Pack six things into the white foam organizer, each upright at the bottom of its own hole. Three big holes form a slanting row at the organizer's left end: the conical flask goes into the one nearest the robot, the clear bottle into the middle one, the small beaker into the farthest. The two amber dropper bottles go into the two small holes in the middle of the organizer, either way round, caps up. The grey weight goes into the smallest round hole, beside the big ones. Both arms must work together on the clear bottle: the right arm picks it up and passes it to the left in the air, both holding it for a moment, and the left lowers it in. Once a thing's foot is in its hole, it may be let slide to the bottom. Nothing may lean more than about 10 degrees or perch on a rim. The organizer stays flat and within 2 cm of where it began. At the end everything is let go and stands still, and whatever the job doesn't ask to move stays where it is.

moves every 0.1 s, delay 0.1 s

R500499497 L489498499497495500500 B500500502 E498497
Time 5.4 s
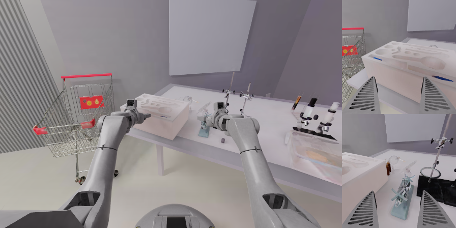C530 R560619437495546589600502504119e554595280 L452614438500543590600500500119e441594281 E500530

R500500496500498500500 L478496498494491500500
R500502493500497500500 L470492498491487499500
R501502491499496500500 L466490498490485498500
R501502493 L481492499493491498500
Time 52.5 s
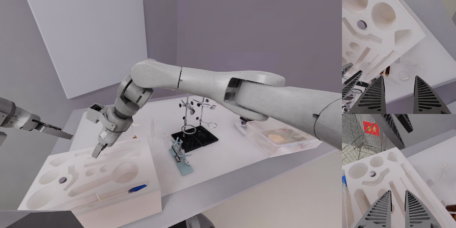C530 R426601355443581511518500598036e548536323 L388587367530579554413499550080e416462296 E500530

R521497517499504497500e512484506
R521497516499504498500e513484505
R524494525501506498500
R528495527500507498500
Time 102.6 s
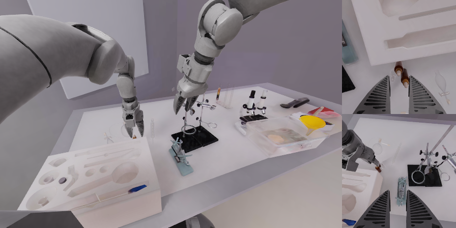C529 R511567380481590540590500545043e597477307 L451623407497599516401499487050e466510325 E500530

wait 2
L500508500
L500517500
L500525500
L500528500
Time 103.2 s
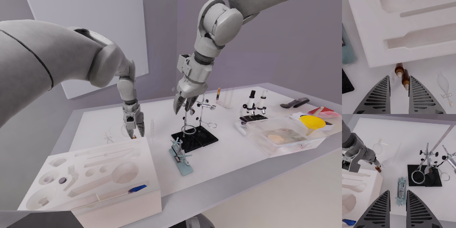C529 R511567380481590540590500545043e597477307 L451627408498599516401500487050e466513325 E500530

L499528499
L499527499
L499521499
L499515499
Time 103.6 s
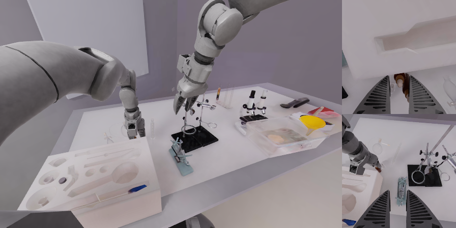C529 R511567380481590540590500545043e597477307 L451637408498599516401500487050e464520326 E500530

L499507499500499500494
L500503499500499500494
L500500499500500500488e499503500
L500499500500500500488
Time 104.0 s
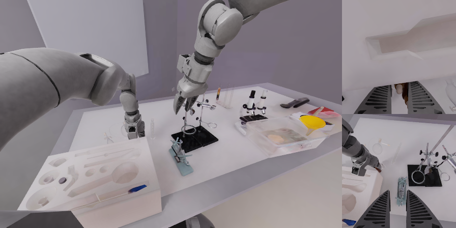C529 R511567380481590540590500545043e597477307 L451640408498599516401500486042e464523326 E500530

L500501498499500501488
L499501497499500500488
L500500498499500500488
L499500498499500500488
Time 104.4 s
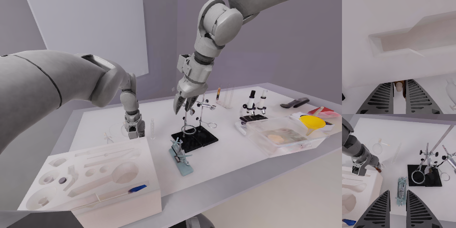C529 R511567380481590540590500545043e597477307 L451640408497599516401500486031e464524326 E500530

L499500499500500500494e499498500
L499500500500500500494e500496500
L499488500500500501494
L498477500500500500504
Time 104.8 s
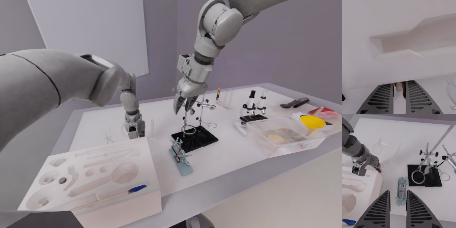C529 R511567380481590540590500545043e597477307 L451639408498599515401500486031e464522326 E500530

L499457503502500500500
L499444504503500501500
L498436507505500502500
L499434508505500502500
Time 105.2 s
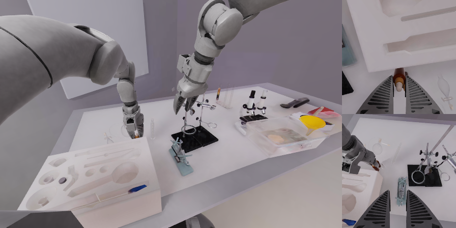C529 R511567380481590540590500545043e597477307 L451624406498599516401500486031e468507324 E500530

L495436500506503501500
L491439489506506501500
L485448477506509501500
L483457468506512501500e507434462
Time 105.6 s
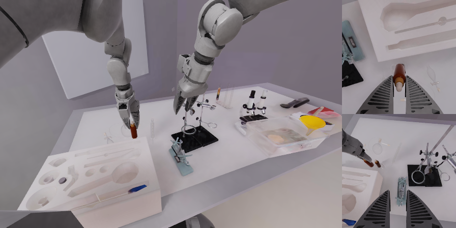C529 R511567380481590540590500545043e597477307 L448603402498598522400500491031e474487316 E500530

L483471467506512500500e497442466
L484479474506510499500
L484486475505510499500
L491490485503507500500
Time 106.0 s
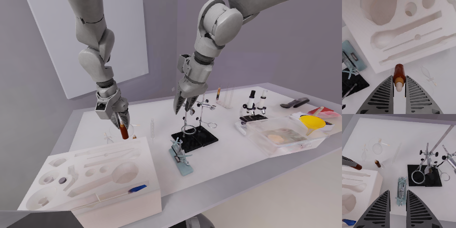C529 R511567380481590540590500545043e597477307 L441594387502596527400500508031e475467305 E500530

L491493485503506500500e484477486
L487495478503509500500e478474484
L484495474504509498500
L490495486504506499500
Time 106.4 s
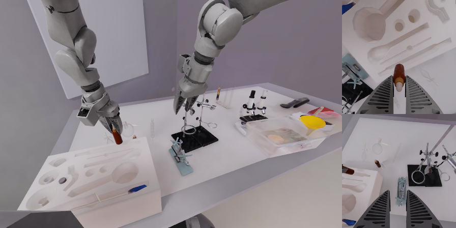C529 R511567380481590540590500545043e597477307 L437593376506596529402500521031e470458299 E500530

L489495485503506499500
L485495478503509500500
L482496473504509499500
L490496486503506499500e481488491
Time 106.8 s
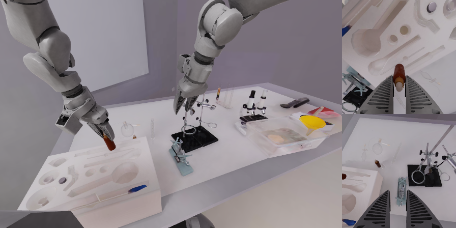C529 R511567380481590540590500545043e597477307 L432593365510595530405500532031e465453294 E500530

L490496486503506499500e480489491
L485497479503508500500
L483497474504509499500
L490497486503506499500
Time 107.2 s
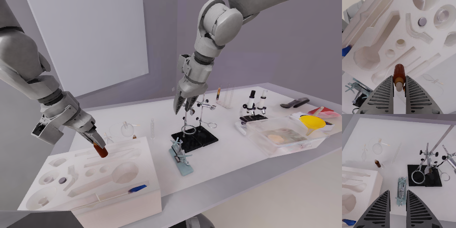C529 R511567380481590540590500545043e597477307 L427593355515594531410500543031e457449291 E500530

L490497486503506499500
L484497481503508500500
L488497485503506499500
L490499490503505499500
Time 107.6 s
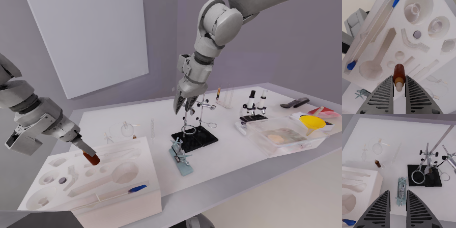C529 R511567380481590540590500545043e597477307 L423593345519593531415500552031e451447289 E500530

L489500490502505500500
L489501492502504500500
L490500495502503500500
L492503499
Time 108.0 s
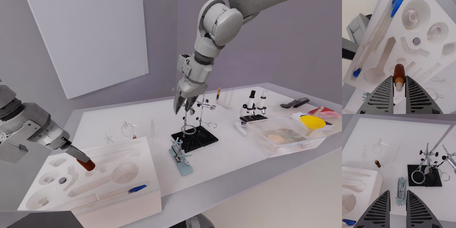C529 R511567380481590540590500545043e597477307 L420593339523592531419501559031e445447289 E500530

L493505502
L493507503
L493506503e497506509
L493506502501500501500
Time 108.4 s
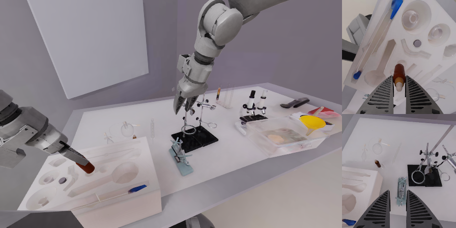C529 R511567380481590540590500545043e597477307 L420595338524592531420501559031e443448290 E500530

L492506502
L493505503
L493502503
L493500504
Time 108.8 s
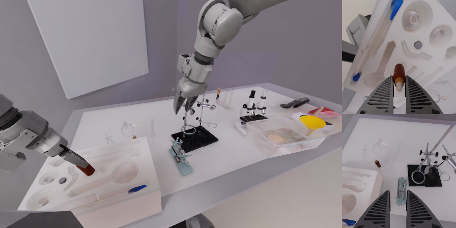C529 R511567380481590540590500545043e597477307 L420598337524592531420501560031e442449292 E500530

L493499505
L493499505
L493499505
L495500504
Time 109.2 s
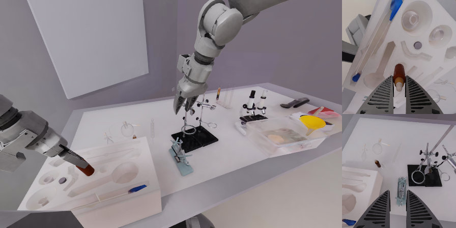C529 R511567380481590540590500545043e597477307 L419598338524592531420501560031e442449292 E500530

L497500502
L498500501
hold
hold
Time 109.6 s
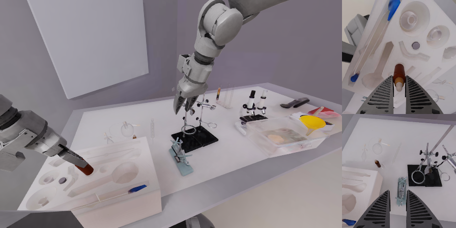C529 R511567380481590540590500545043e597477307 L418598338523592532420500559031e442449292 E500530

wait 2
L501500502500501500500
L501500504500501499500
L502503503
L503505501
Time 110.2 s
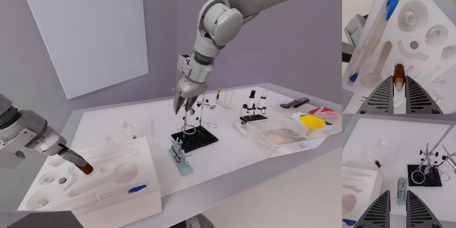C529 R511567380481590540590500545043e597477307 L418598339523592532420500560031e441450293 E500530

L502506499
L502506498
L501506498
L500505498499501500500
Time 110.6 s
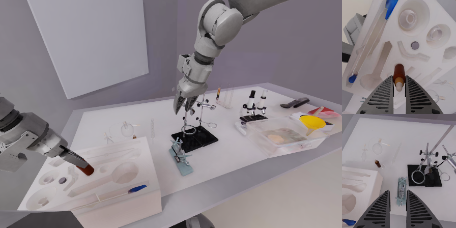C529 R511567380481590540590500545043e597477307 L418600339524592532420500560031e440451294 E500530

L500505499498501501500
L502506500
L502504499
L500502499
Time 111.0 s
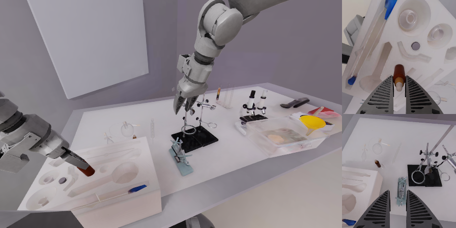C529 R511567380481590540590500545043e597477307 L418602339524592530421500561031e440452296 E500530

hold
hold
hold
hold
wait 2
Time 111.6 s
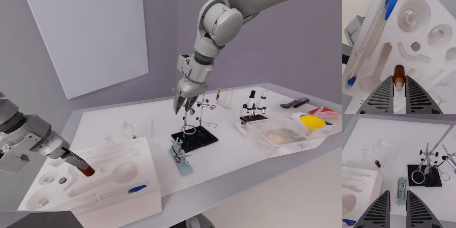C529 R511567380481590540590500545043e597477307 L418602339523592530420500561031e440452296 E500530

hold
L501501501498500501500
L501502502497500502500
L500503501496500503500
L500503502496500503500
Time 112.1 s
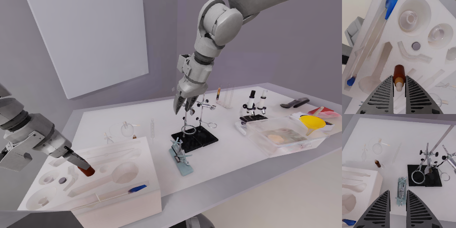C529 R511567380481590540590500545043e597477307 L419603340522594527420501560031e443452297 E500530

L500503502496500503500
L500503502496500503500
L501504502495500504500
L501505502495500505500
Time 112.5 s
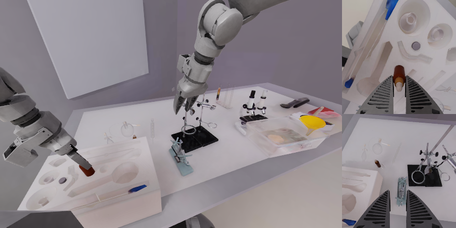C529 R511567380481590540590500545043e597477307 L419604341518596522420501560031e448454298 E500530

L501506502495501505500
L501507502494501504500
L500512502495500503500
L500517502496500503500
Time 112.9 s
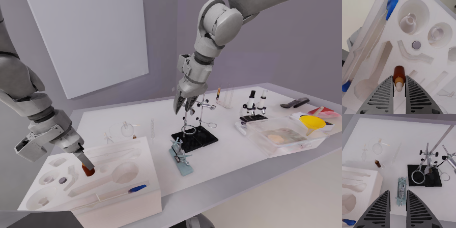C529 R511567380481590540590500545043e597477307 L420607342513598515420501560031e455456301 E500530

L500512500498500502516
L499504499499500501516
L499500500500500501511
hold
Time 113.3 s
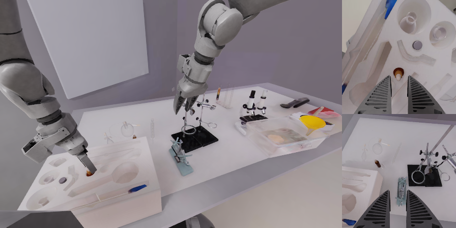C529 R511567380481590540590500545043e597477307 L420610342510599512420501560044e457459303 E500530

L500490502e498493493
L501480504500501499500e500488487
L506481519502502498500
L508487531503503499500
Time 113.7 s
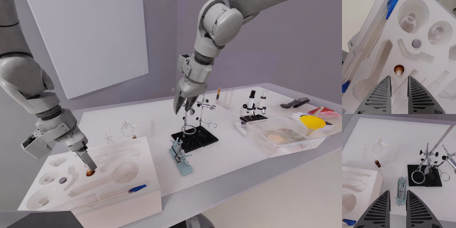C529 R511567380481590540590500545043e597477307 L421606344511599512421501561045e457457301 E500530

L509492532503503499500
L509496532503503498500
L510499533503504498500
L511500535503504498500
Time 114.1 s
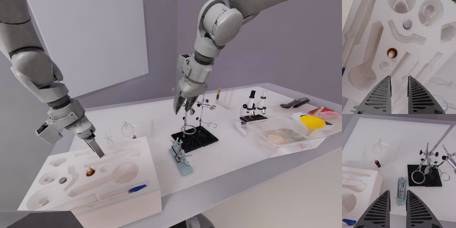C529 R511567380481590540590500545043e597477307 L425603357514598516423500564045e457458303 E500530

L512501535503503498500
L511501535502503497500
L511501534502504497500
L511501534503504498500
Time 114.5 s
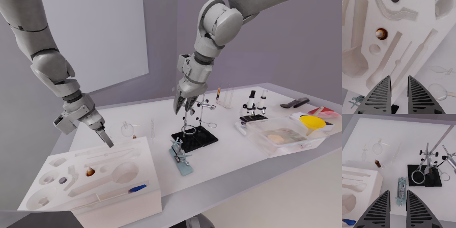C529 R511567380481590540590500545043e597477307 L429603371518596519427500568045e456463307 E500530

L512501534503503498500e504519514
L511501535502503497500e504521515
L510502535503504498505
L509502536503504498505
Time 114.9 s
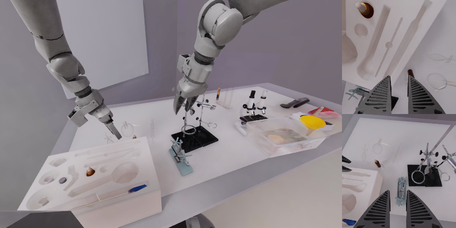C529 R511567380481590540590500545043e597477307 L434603385523595522430500571046e457470313 E500530

L512501535503504497500
L512502535502504497500
L511504534502503497500
L511505534502503498500
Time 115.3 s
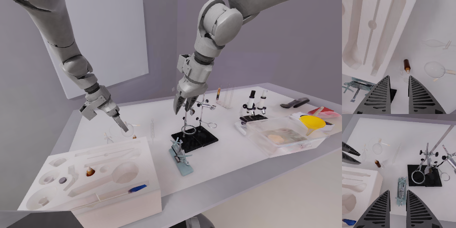C529 R511567380481590540590500545043e597477307 L439602400527593525434500575049e455478318 E500530

L510513531502503498500
L509521529502503498500
L508525525501503498500
L506527516
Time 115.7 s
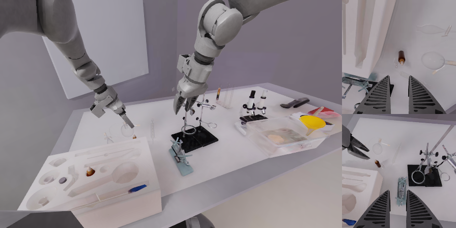C529 R511567380481590540590500545043e597477307 L443607413531591526437499578049e453490323 E500530

L503528507500501499500
L502525503
L501519504
L502514504
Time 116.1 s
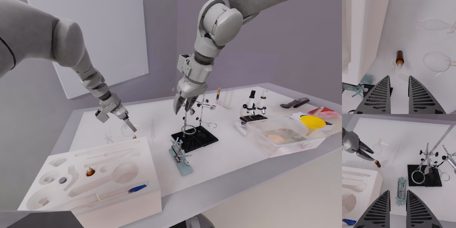C529 R511567380481590540590500545043e597477307 L444617417532591526438500579049e451501326 E500530

L501509502
L501508501
L501507501
L501507500
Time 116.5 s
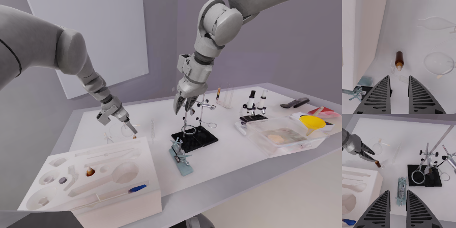C529 R511567380481590540590500545043e597477307 L444620417533591526438500579049e451504327 E500530

L501507501
L501507501e503509501
L501506501
L501505500
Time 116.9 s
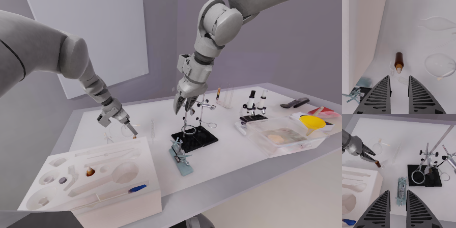C529 R511567380481590540590500545043e597477307 L444623417533591526438500578049e451507327 E500530

L501502500
hold
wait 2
L500508501
L500517501
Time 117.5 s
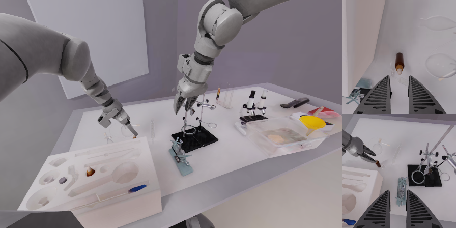C529 R511567380481590540590500545043e597477307 L445625417533591526438500579049e451509327 E500530

L500525500
L500528500
L501528500
L502527500
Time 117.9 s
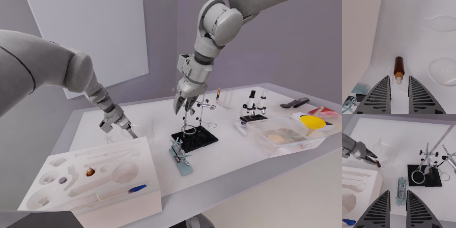C529 R511567380481590540590500545043e597477307 L444633418532591526438499579049e451516328 E500530

L501521500
L500515499
L500507499500499499494
L500503500500499499494
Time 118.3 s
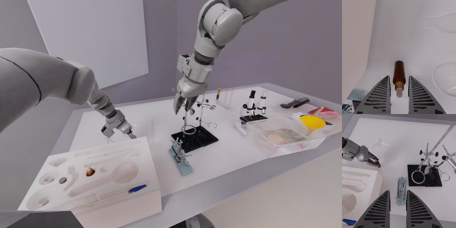C529 R511567380481590540590500545043e597477307 L445640418533591526439499579047e450523328 E500530

L500501500500500500488
L501500500500500500488
L501500500500500500488
L501500500500500500488
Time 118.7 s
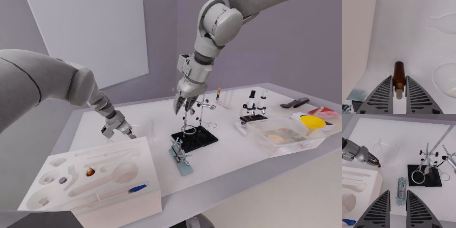C529 R511567380481590540590500545043e597477307 L445641418533591526438500579033e449523327 E500530

L501500500500500500494
L500500500500500500494
L500488500500500500494
L500477500500500500504
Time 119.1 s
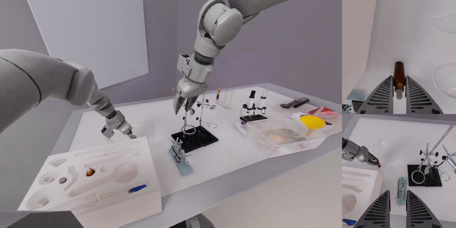C529 R511567380481590540590500545043e597477307 L445640418533591526438500578032e449521328 E500530

L500459501502500499500
L500447502503501498500
L500438504503501498500e506456496
L499436503503501498500e506459494
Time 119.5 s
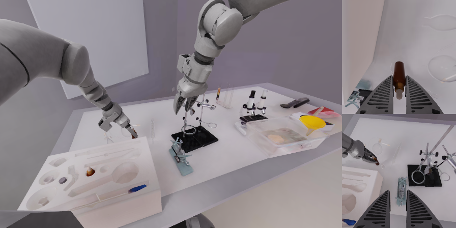C529 R511567380481590540590500545043e597477307 L445625417535590527438500578032e451508327 E500530

L500438496503500497500
L498440488504498497500
L493450473504497497500
L490458461504496497500
